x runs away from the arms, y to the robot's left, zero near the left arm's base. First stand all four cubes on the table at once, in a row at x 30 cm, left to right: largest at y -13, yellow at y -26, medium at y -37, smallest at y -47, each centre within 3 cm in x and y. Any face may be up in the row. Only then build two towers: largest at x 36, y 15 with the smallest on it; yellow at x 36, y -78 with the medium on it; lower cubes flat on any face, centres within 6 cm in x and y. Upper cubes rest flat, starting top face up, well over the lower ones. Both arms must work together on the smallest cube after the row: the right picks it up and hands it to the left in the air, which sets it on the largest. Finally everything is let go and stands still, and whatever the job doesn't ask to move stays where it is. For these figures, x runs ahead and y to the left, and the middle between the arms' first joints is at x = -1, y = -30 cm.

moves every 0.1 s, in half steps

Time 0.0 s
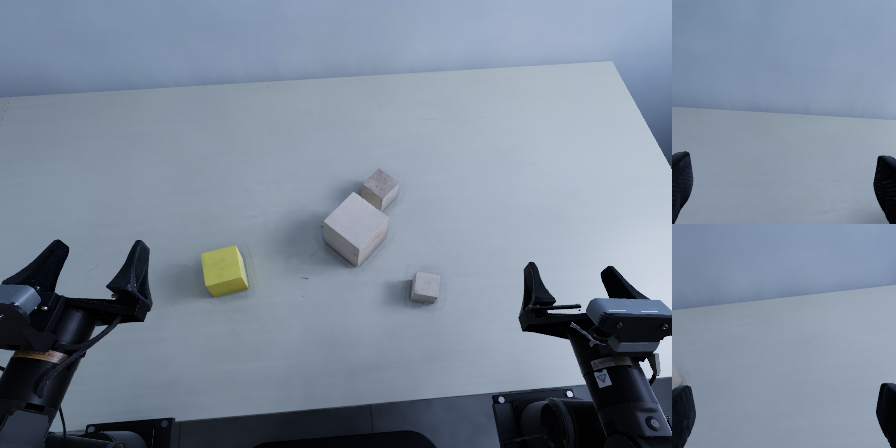C562 R574627301501522598600506498100 L428610300508513599599487494100

R492502502492496506467 L532506508486514493488
R484504503485492511467 L565510517473528487488
R472506507473488517481 L587518521459534484494
R464506508463486520500 L591522519453534482500
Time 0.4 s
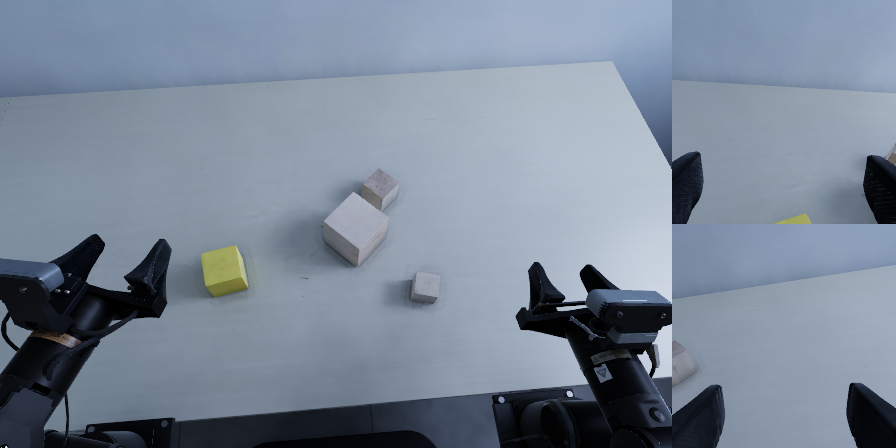C562 R571628302495531595599512501068 L437612303521528594597480484089

R451512514449486523500 L583534512447528483500
R439518517439486527500 L576542508441522487500
R431524518437488523500 L560550505438514495500
R429528518435492517500 L546554502438506503500
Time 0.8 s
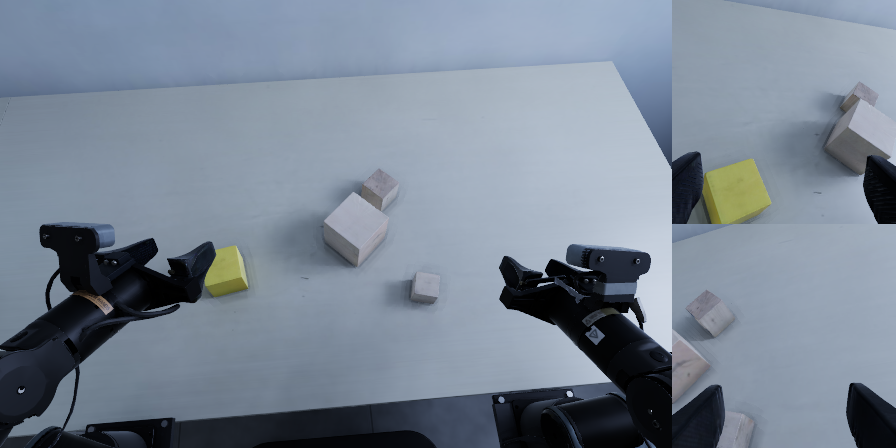C562 R561631304480560578596527504068 L449620304535555576593467482089

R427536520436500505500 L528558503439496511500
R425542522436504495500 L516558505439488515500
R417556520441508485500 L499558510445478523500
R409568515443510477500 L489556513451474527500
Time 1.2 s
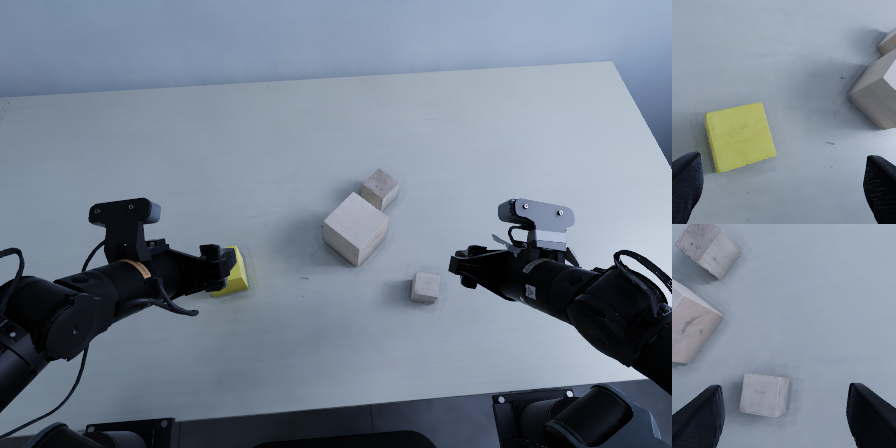C562 R547639307482584551597524493068 L452630305524581554596472499089

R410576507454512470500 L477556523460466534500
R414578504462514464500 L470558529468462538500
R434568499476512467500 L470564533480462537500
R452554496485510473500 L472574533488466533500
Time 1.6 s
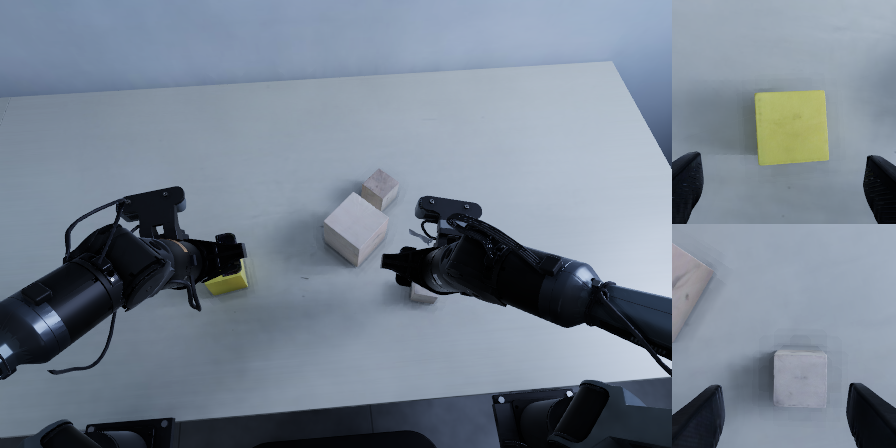C562 R532652308500595531599505484068 L447642308496592539597495522089

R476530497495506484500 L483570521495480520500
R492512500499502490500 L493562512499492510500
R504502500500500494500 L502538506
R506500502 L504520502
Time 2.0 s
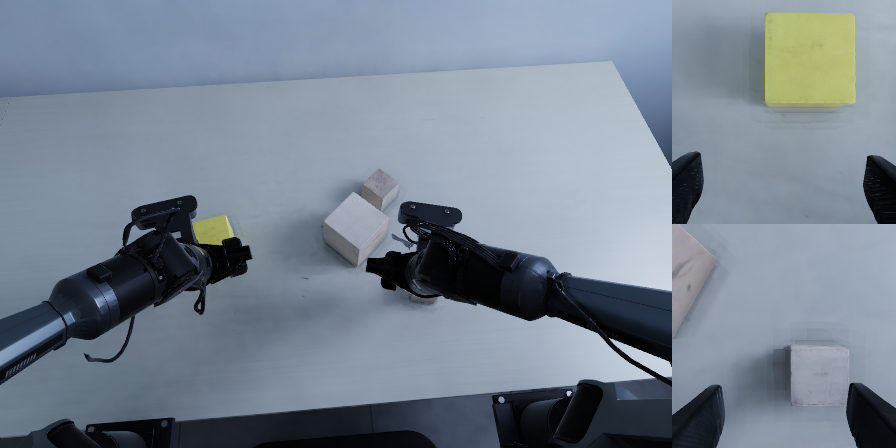C562 R529654307504595529598501482068 L445651310488592537596501529089

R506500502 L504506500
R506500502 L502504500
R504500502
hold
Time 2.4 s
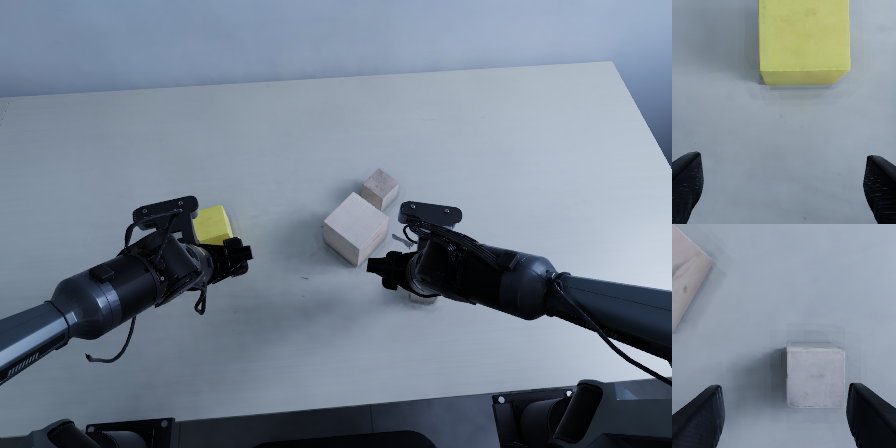C562 R530654308506595530599499483068 L446651310488592537596501529089

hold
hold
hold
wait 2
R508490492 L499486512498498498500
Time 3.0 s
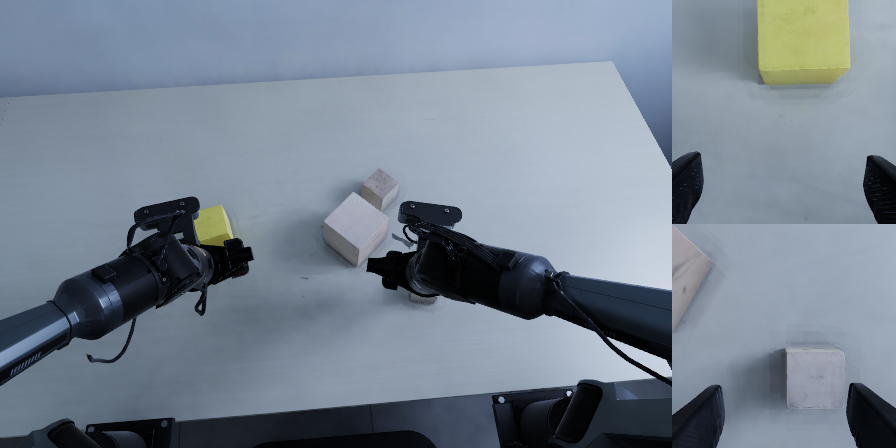C562 R530654308506595530599499483068 L446651310488592537596502528089

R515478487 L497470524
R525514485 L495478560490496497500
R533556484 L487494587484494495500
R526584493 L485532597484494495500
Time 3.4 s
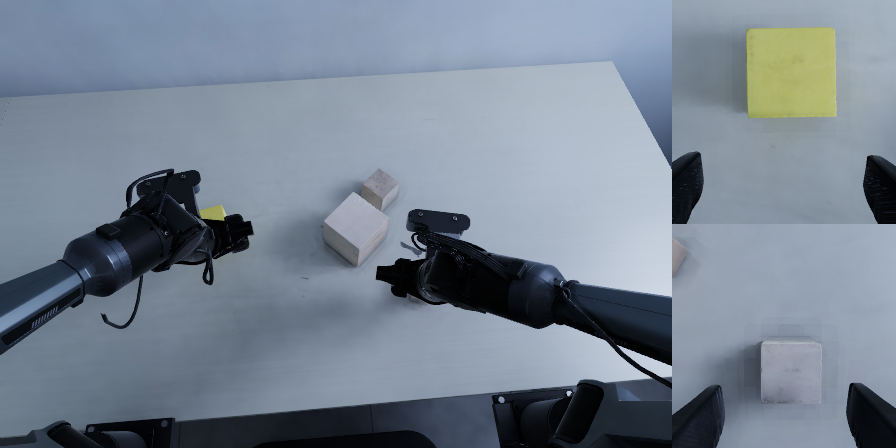C562 R534658305508595529599497483068 L445650320488594532596502529089

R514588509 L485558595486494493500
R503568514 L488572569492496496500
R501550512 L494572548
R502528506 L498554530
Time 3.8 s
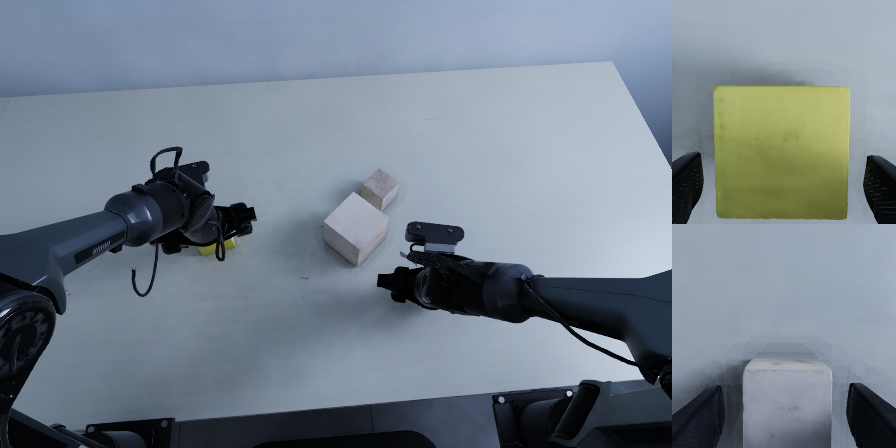C562 R535668307507595530599498484068 L444663330489596525595503530089

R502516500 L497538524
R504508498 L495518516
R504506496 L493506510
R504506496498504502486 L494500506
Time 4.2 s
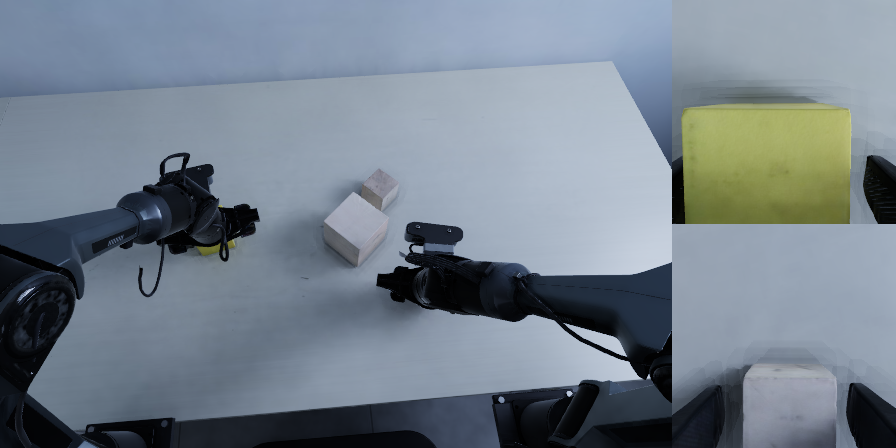C562 R535669308507595530599498484065 L444667332490596527595502530089

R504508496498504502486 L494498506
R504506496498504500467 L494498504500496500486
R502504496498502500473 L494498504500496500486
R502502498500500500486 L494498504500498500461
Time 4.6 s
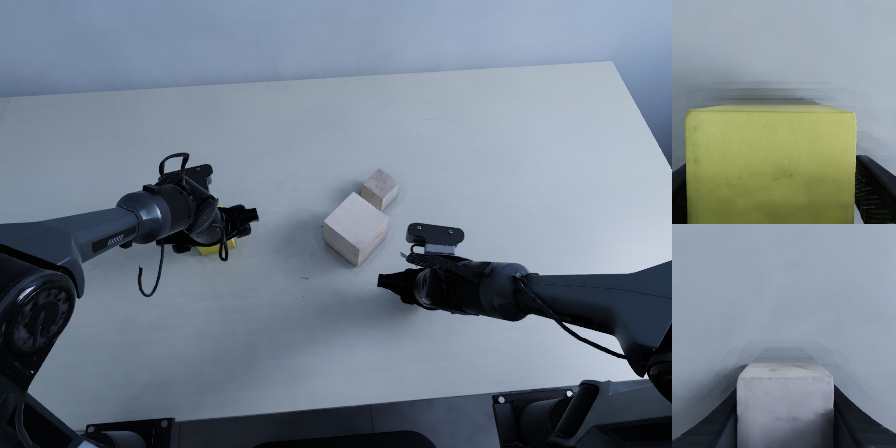C562 R535670307507595529598498483039 L443667332490596527595502531068

R502502498500500500489 L496498504500500500467
R500502498500500500489 L498498504500500500481
R502502498500500500489 L500498502500500500490
L502498502500500500490
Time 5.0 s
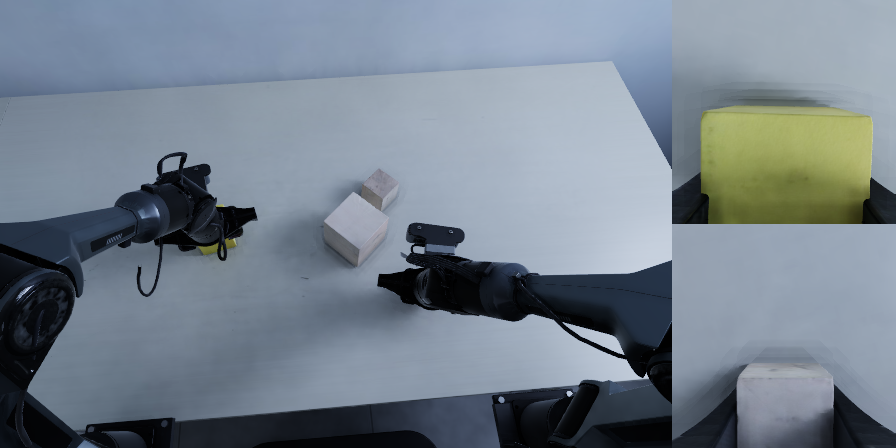C562 R535670307507595530598498482039 L443667332490596526595502532053

L502498502500500500490
hold
hold
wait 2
R502482502 L504482498
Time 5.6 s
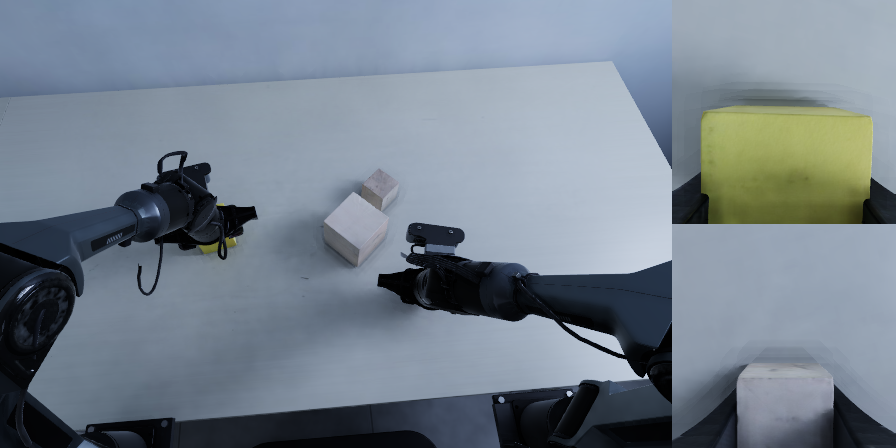C562 R535670308507595529598498482039 L443667332490596527595502531053

R502464504500496500490 L510464497500502500490
R500454530500482500490 L543456484500508498490
R497448558500468500490 L573456474502512498490
R496460584502454500490 L610468462502520498490
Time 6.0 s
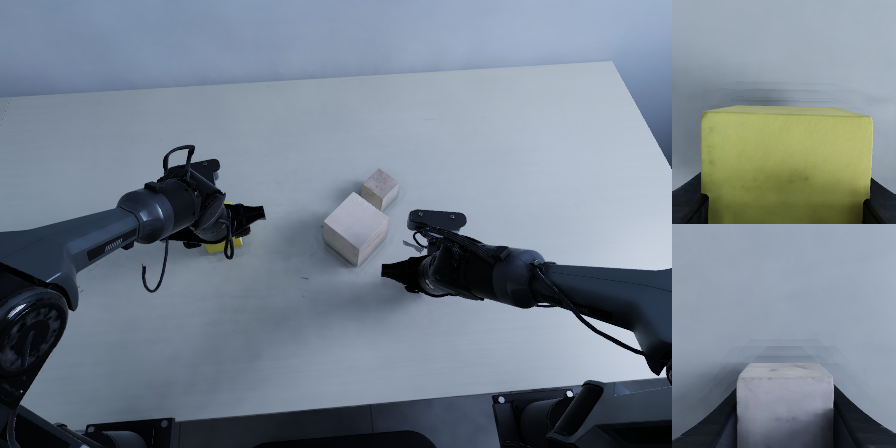C562 R536665313504596529600498492039 L449662330490596526596503526053

R495472594502446502490 L629478455502522498490
R496496586502450502490 L635488451502520496490
R492516574502456502490 L633492451502520498490
R490526548504470502490 L610508460502518498490
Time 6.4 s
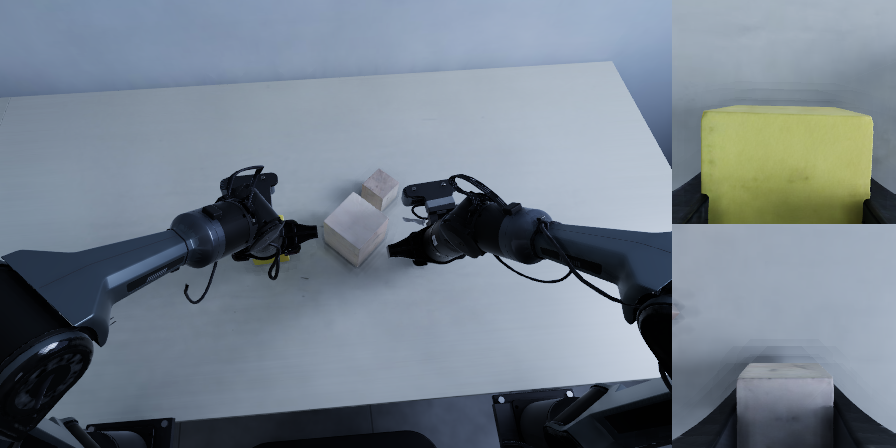C562 R537666324497596527598498517039 L471660322495596528599501513053

R488526529504484502490 L588526466500514500490
R489516517504494504490 L549536479500508500490
R489510513 L524536491
R491504510 L510526501
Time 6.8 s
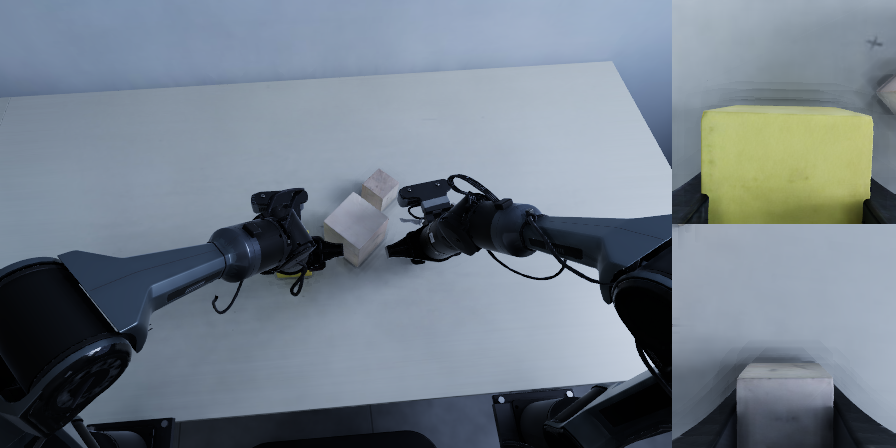C562 R537670326495596527598499521039 L479665319496596527600502509053

R494502508 L506520500
R496502506502498500523 L502514496
R496504504502498500523 L500512494
R496502504502498500515 L500510494500502500530
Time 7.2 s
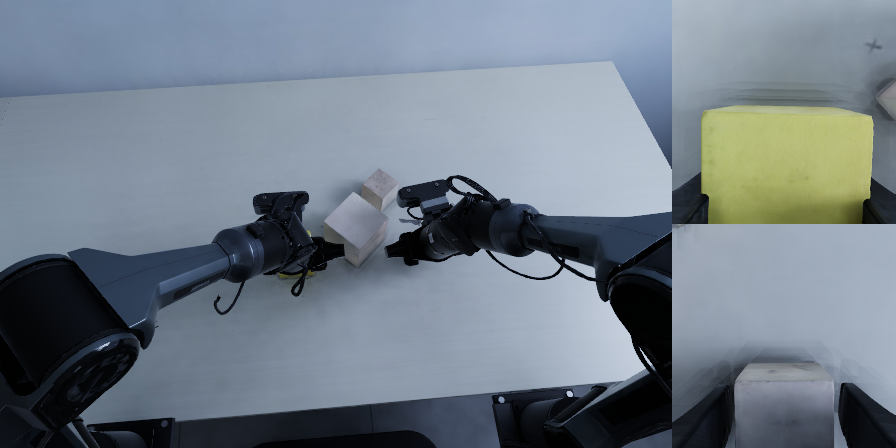C562 R536671327495596528598499521060 L480666320496596528600501509058

R496498504 L500510494500502500530
R496498504 L500508494502502502519
R496498502 L500508494
L500508492
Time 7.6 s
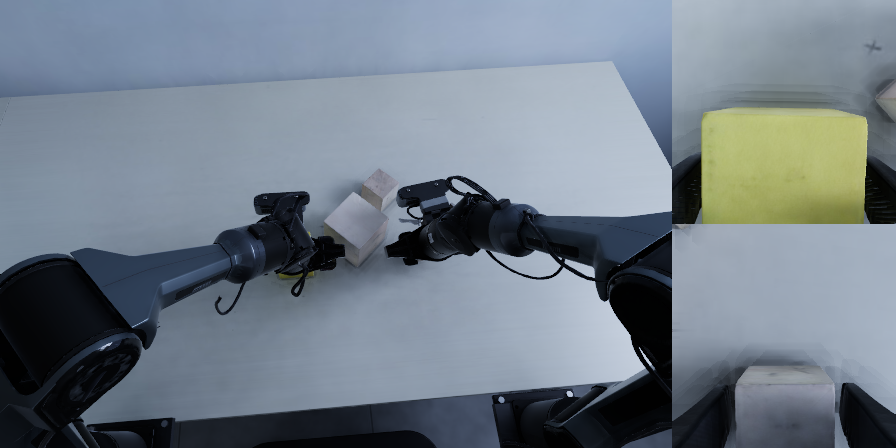C562 R536671327495596528598499522060 L480667320496596529600502509082

L500508492
L500506494
L500502498
hold
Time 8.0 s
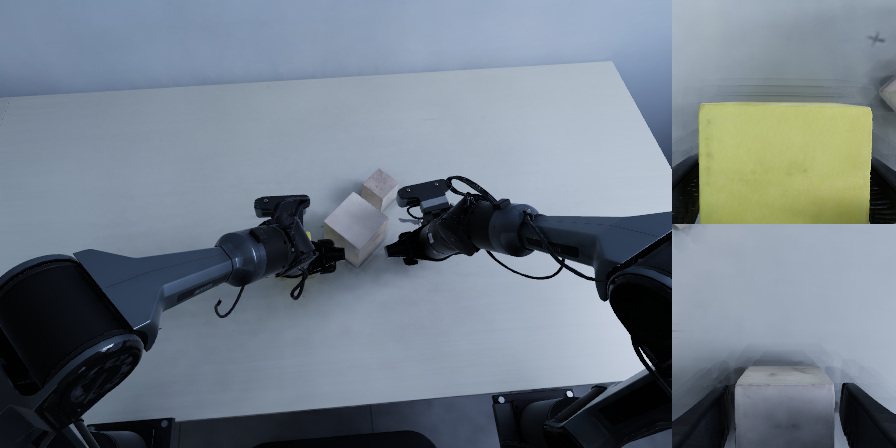C562 R536671327495596528598499521060 L480668319495596529600502509082

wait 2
R500476500 L500476496
R500454498 L500450494
R502418494 L504414494500506500500
R505394490 L512388495498510498500
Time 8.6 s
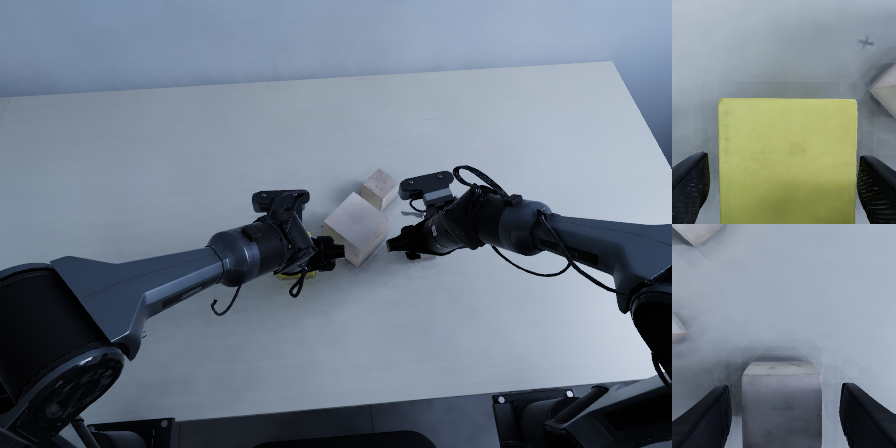C562 R537663327495596529598498521060 L480660319495595529600503507082

R537388490502502500500 L532400506498530498500
R569394488504504502500 L545422512498546498500
R605420491506508502509 L553448519498558498500
R623440492508510502509 L557458523498562498500
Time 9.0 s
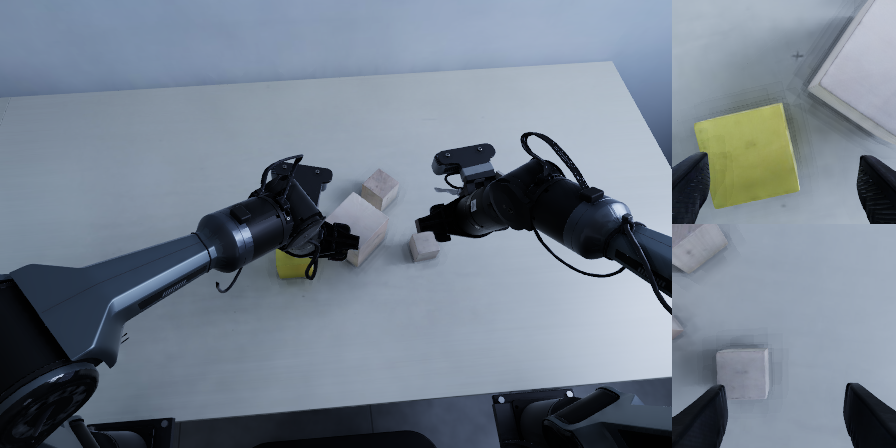C562 R548646328495594534598499518067 L487649320504596529598502481082

R621462492508508500505 L557468525498562498519
R609474490506506500500 L553476527498560500519
R583480490 L547478526498556500509
R563484489502502502500 L543480524498552498500
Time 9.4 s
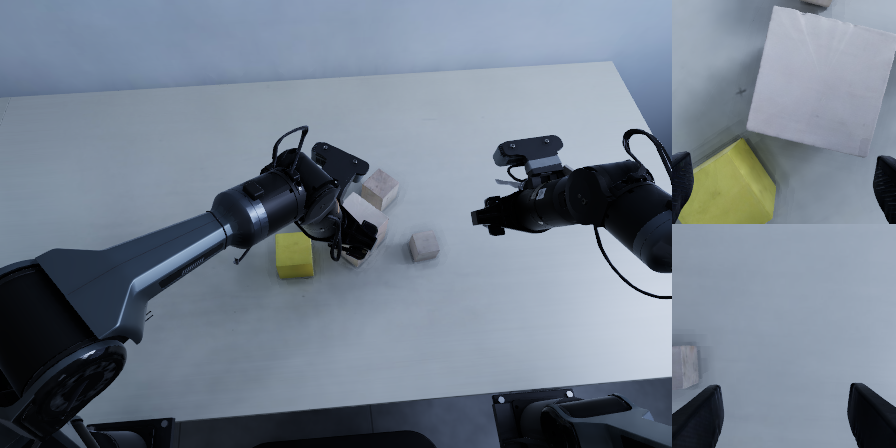C562 R565641328496592538599498514069 L496646324513596525586502449100

R535492490 L533482520498540498500
R514496491 L525484515498532498500
R503500490 L516488509498518498500
R501500490 L508490506498508498500
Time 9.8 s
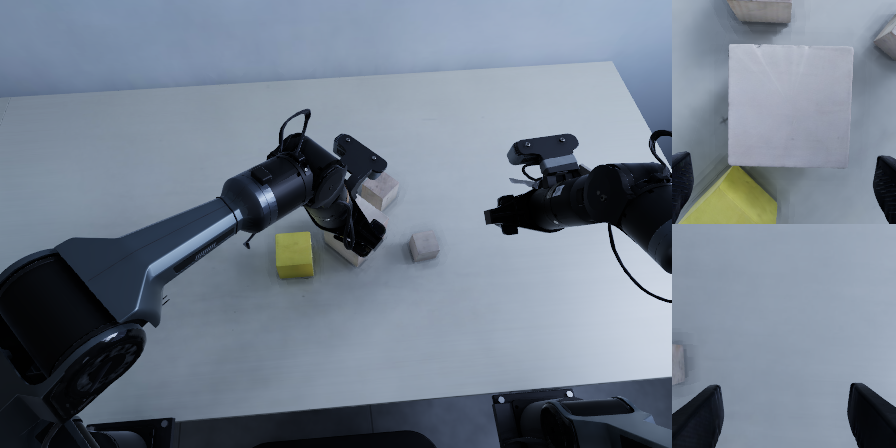C562 R568640328496592539599498514069 L500645326517596522575501434100

R501500490 L502490504
R501500490 L500490504
R500500492 L500490506
R500500494 L500490506
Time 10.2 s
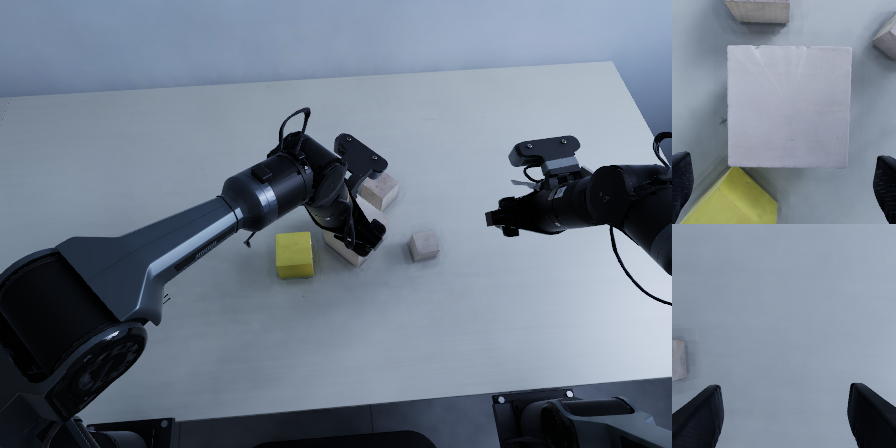C562 R568640327496592538599499514069 L500645326517596521575501434100

L502490504
L502494502
hold
hold
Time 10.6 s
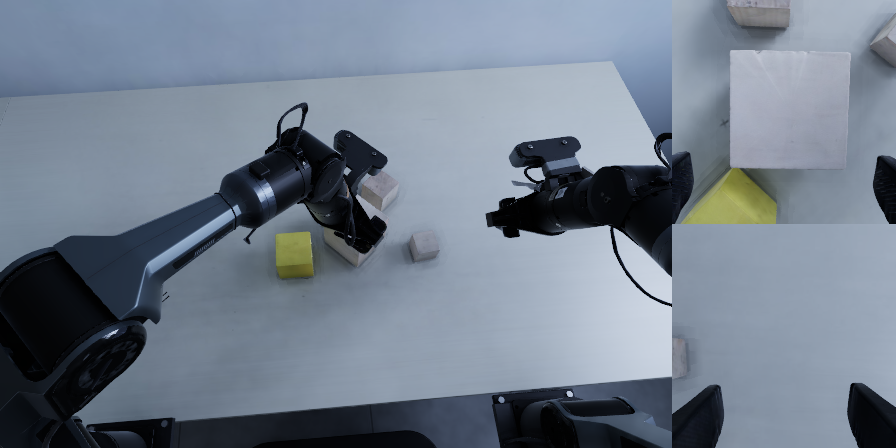C562 R568640327495592538599499514069 L500644327518596521576500434100

hold
L510522507
L521546513
L527572519
L531586524
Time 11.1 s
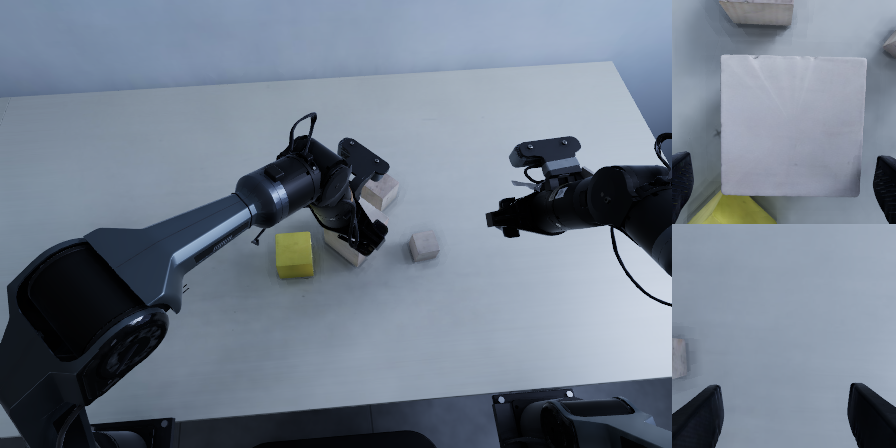C562 R568640327495592538599499514069 L502652329517597520576500435100

L525572521
L521554515
L516526509
L514510505
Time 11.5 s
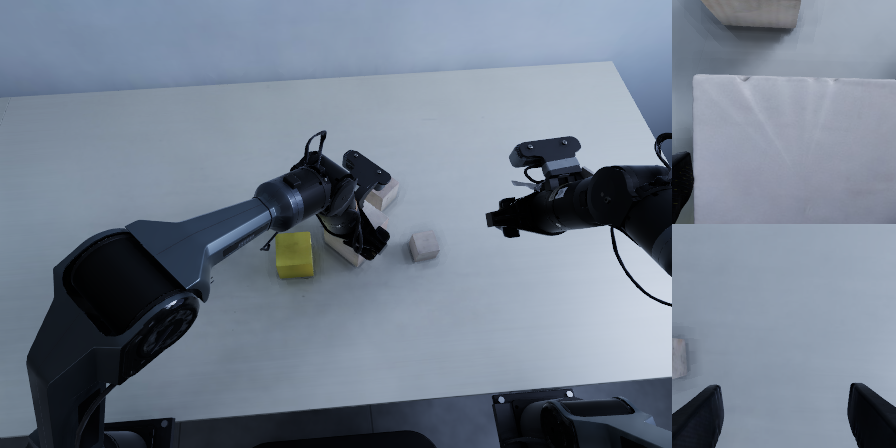C562 R568640327495592538599499514069 L503661331517597520576500435100

L510502501
L510500501
L510500501502502498494
L510500501502502498494
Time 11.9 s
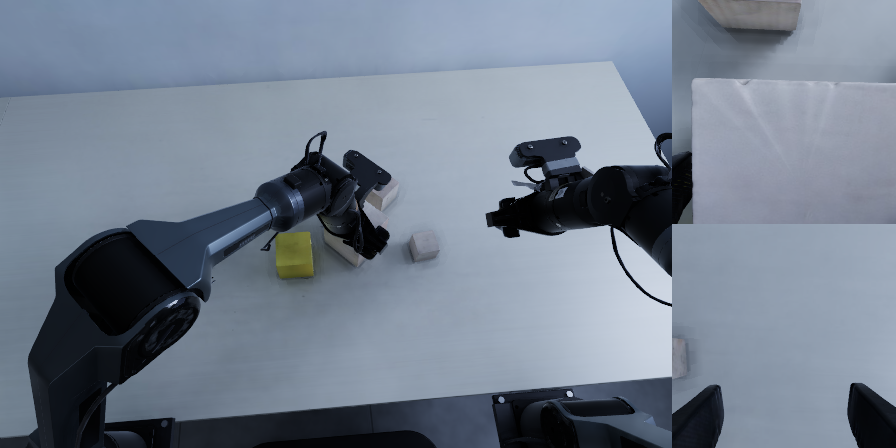C562 R568640327495592538599499514069 L504662331517596520576500435096

L508500498502502498471
L506500498502500498474
L504500498502500500487
L500500500500500500490
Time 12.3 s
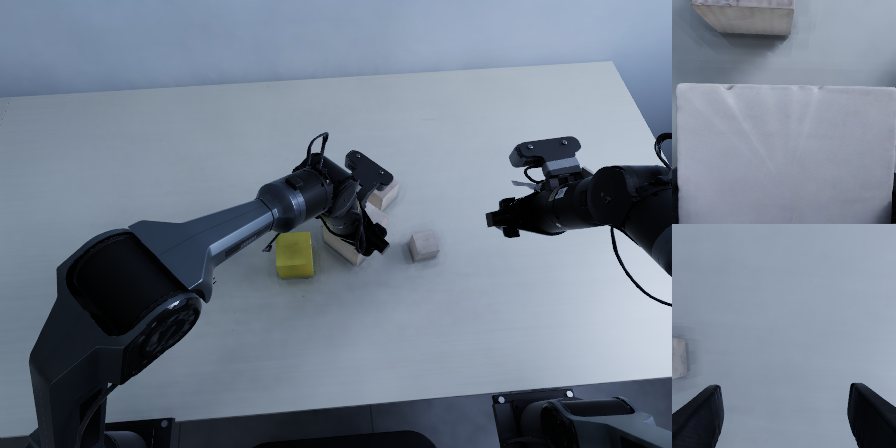C562 R568640327495592538599499514069 L505661331518596521576500435079

L500500500500500500490
L500500500500500500490
R479504511500492500508 L500476500
R459508524498484500508 L500452500502500498490
R428514542496470498500 L500408500504500496490
R405516559496460498500 L502364502506500494490
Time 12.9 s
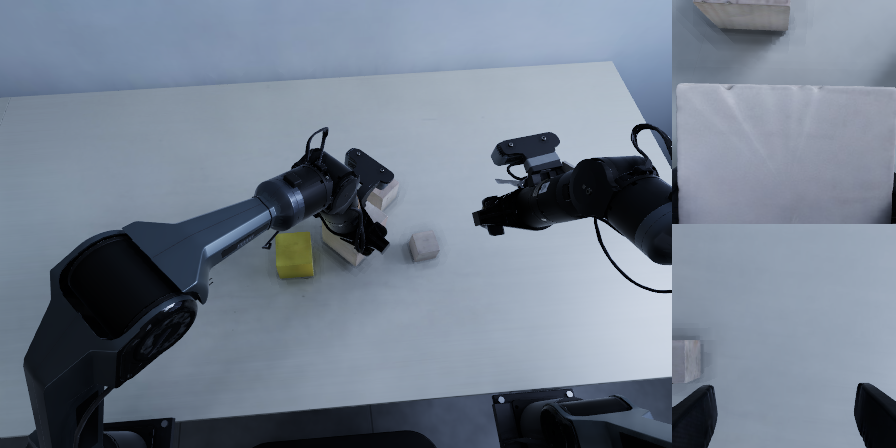C562 R562642330492593535597499523076 L504657330517597519575500434079

R386520570496452498500 L466348494508486494490
R378522574496448498500 L429354482506474494490
R372522576494446496500 L381402468502458498490
R370524573494444496500 L348450458498448504490
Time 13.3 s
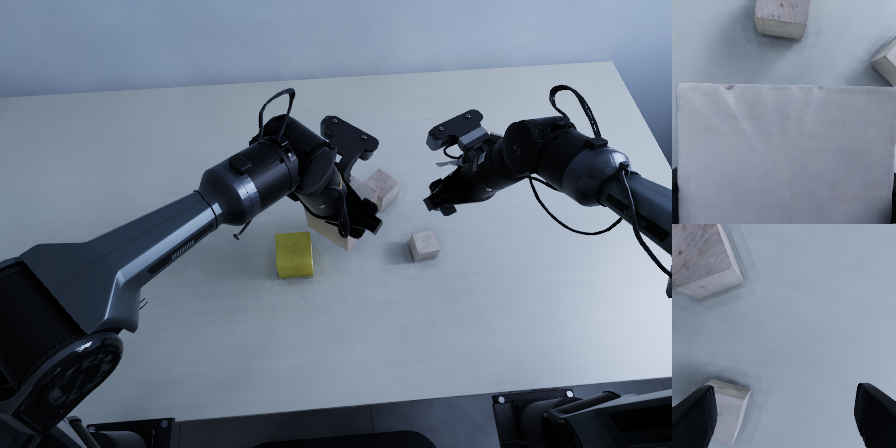C562 R543646342485594529586499550076 L495636326518595525584499445079

R381522564494450496500 L342490460496446506490
R393522555494454498500 L352508462496450506490
R416518542494464498500 L407524481500468502490
R432516531494472498500 L454536498504484498490
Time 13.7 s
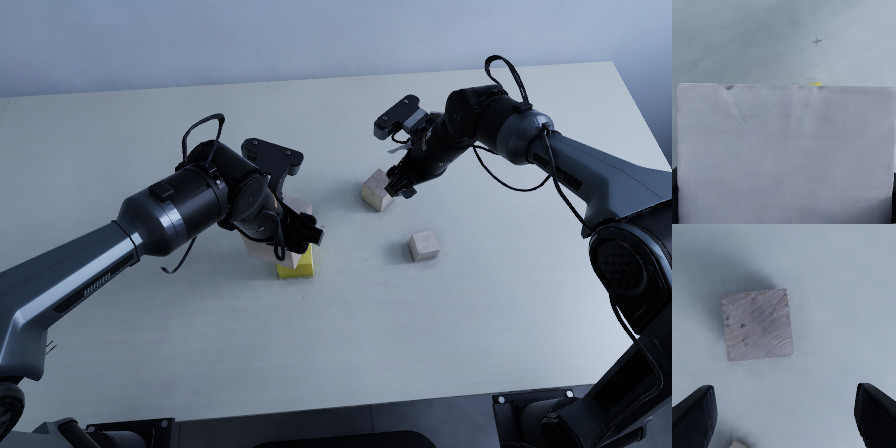C562 R527649351480595522572499569076 L475640319508597524594500467079

R459510516496482498500 L486524509506494498490
R478506507498490500500 L493506512506498498490
R488504501 L495494510
R490502501 L494494508
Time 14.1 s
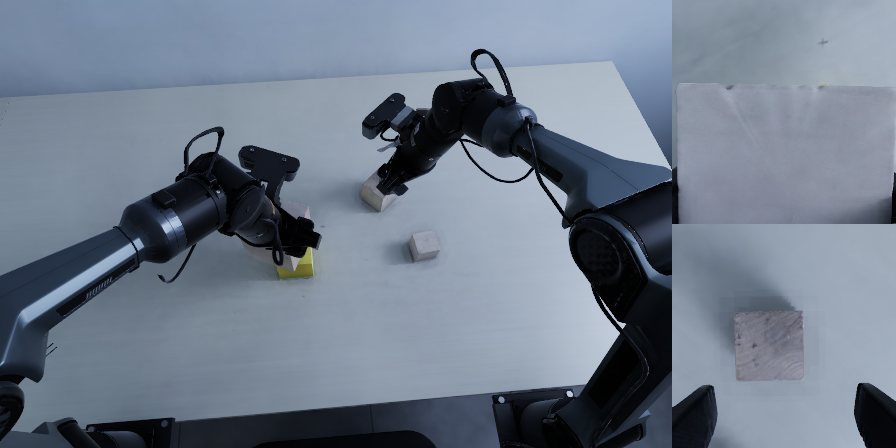C562 R524650353479596520568500573076 L474642320509596525595500468079

R490502501 L492494506
R492502502 L492494506
R492502502 L494494506
R494502500 L494496504
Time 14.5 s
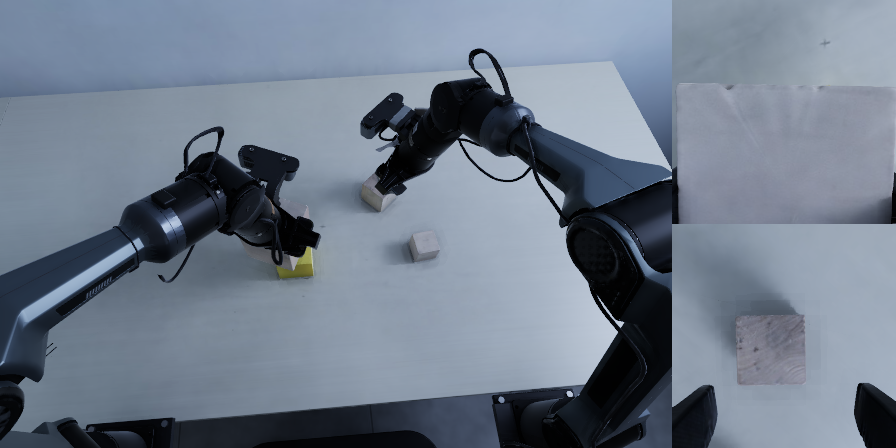C562 R524650353479596519568500574076 L474642320508596526595501468079

L496496504
L498496502
L500496500
hold
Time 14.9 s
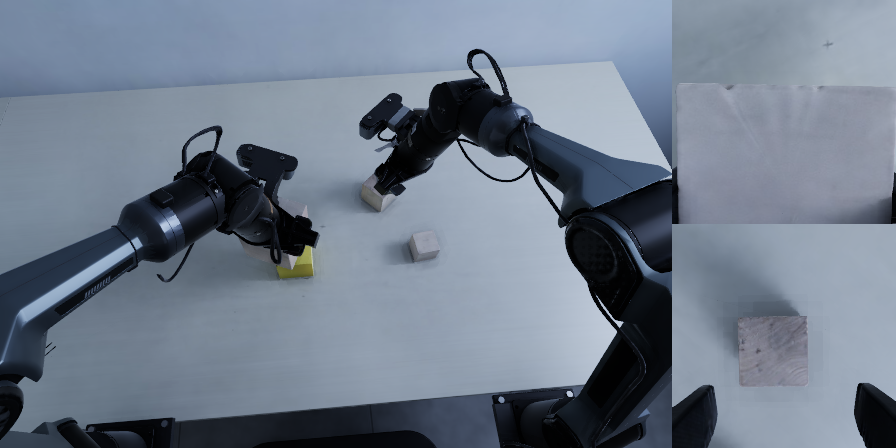C562 R523650353479596519568500574076 L473642320508596526595501468079

hold
hold
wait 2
R490524501
R478550501
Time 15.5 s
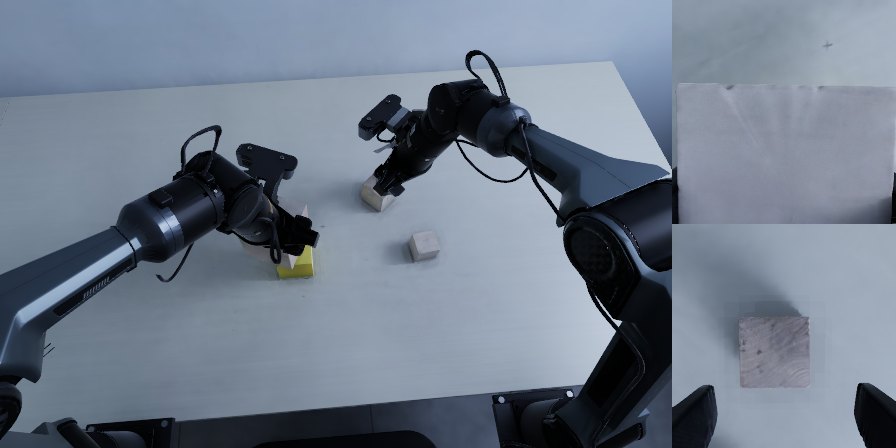C562 R522652353479596519567500574076 L473642320508596526595501468079

R472578509
R473596513
R481582513
R487562511
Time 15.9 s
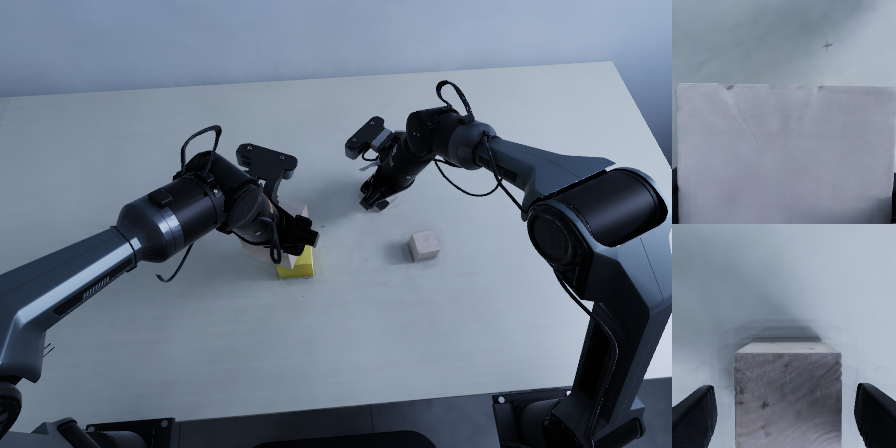C562 R518665354479596518567500574076 L473642320508596526595501468079

R494532508
R498514506
R500504504
hold
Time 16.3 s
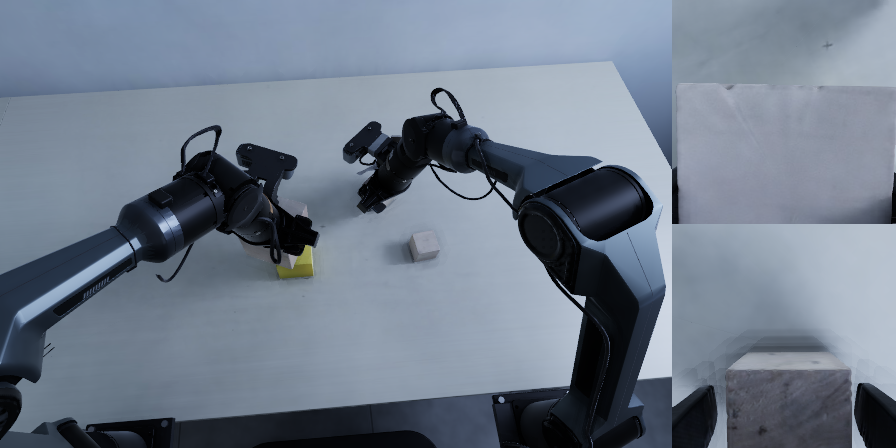C562 R517668355479596518567500574076 L473642320508596526595501468079

R500504502502502500487
R500504502502502500487
R500504502500502500467
R502504498500500500473
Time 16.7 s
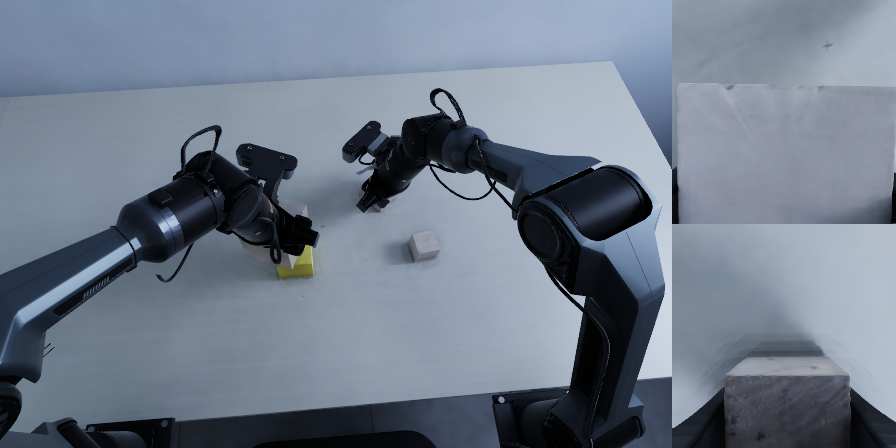C562 R517668355479596519567500574050 L473642320508596526595501468079

R504504498498500500486
R502504498500500500490
R502502498500500500490
R502502498498500500490
